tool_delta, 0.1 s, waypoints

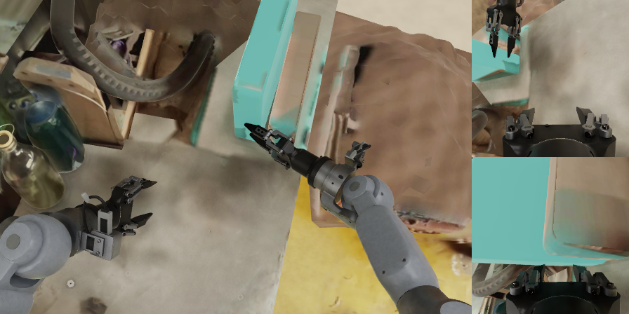R 34 945 541, -74 20 64, 27 96 1, 46. L -169 929 376, 43 72 54, -17 65 -74, 68. Camera 1024, 0 89 45, 100 0 0

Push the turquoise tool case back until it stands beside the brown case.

R512496498500503500501 L500500500500499499499
